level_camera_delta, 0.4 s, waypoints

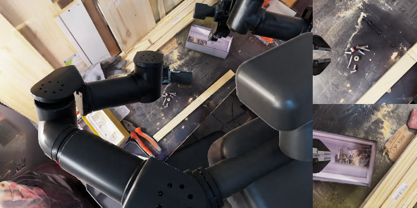R 232 898 539, -16 99 3, 15 -1 99, 6. L -5 893 300, 3 100 0, -8 0 -100, 14. Camera 956, 0 96 27, 100 0 0

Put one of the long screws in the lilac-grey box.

R502524496499501499494 L513520505500508502499
